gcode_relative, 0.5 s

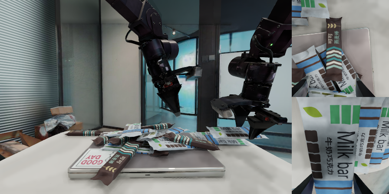R 351 -296 64, 27 -1 -96, 96 -1 27, 49. L 327 -85 125, -6 -36 -93, -100 8 3, 62. Camera -34 -11 181, 100 1 -5, 1 -100 0

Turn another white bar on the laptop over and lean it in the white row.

T1 G91 G1 X24.9 Y0.1 Z-18.5 A0.0 B0.0 C0.0 S6.2
T2 G91 G1 X-2.6 Y-17.2 Z-26.0 A5.0 B0.1 C0.1 S41.4
